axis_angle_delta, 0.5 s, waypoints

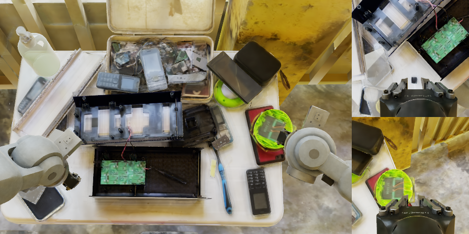R 375 -272 65, 31 -15 -94, -44 -90 0, 21. L 308 292 60, 8 -3 -100, -70 -71 -4, 31. Camera 89 40 1244, 29 -1 -96, -4 -100 0

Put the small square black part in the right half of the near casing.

right position: 0.0 -0.1 0.0; rotation: -0.83 0.55 0.08 0.2
left position: -1.1 0.8 -0.6; rotation: 0.40 0.89 -0.22 4.3; gripper: 3.0
